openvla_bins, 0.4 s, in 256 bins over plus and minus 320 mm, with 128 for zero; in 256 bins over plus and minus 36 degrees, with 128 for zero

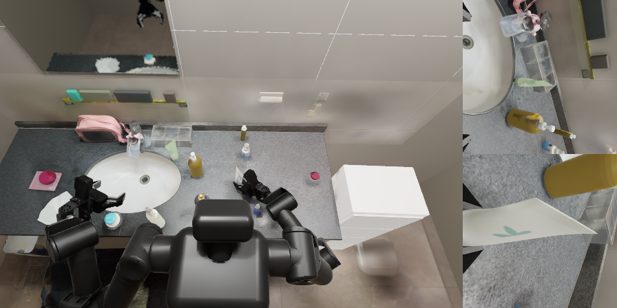R 36 139 1305, -61 -24 76, 69 -63 36, 35. L -453 130 989, 33 -37 87, 91 38 -18, 107. Camera 1235, 2 -48 -87

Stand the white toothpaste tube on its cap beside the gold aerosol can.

128 127 126 127 128 128 51 128 128 128 128 128 128 255
